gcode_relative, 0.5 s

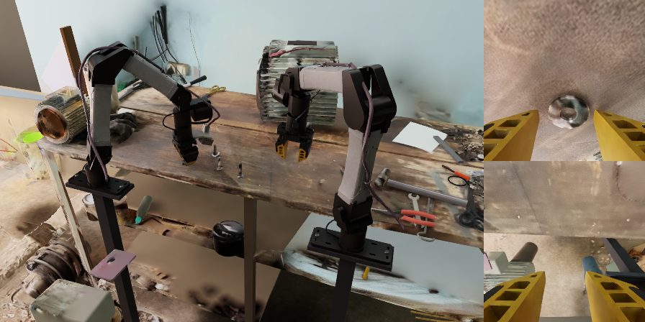R 167 -189 143, -5 5 -100, 2 -100 -5, 38. L 227 204 17, 2 0 -100, -66 -75 -1, 52. Camera -809 -422 735, 79 32 -52, 37 -93 -1

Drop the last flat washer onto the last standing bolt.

T1 G91 G1 X-0.6 Y-0.8 Z-4.8 A0.0 B-0.4 C0.6 S38.4
T2 G91 G1 X1.0 Y0.4 Z0.2 A0.0 B0.0 C0.0 S52.2
